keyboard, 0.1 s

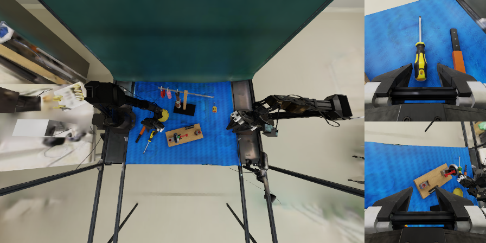R 260 531 64, -55 69 -47, -83 -52 21, 44. L -230 775 68, -35 60 -71, -90 -2 43, 44. Camera 802, 0 98 20, 100 0 0

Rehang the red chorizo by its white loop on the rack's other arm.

L> d3 r5 w6
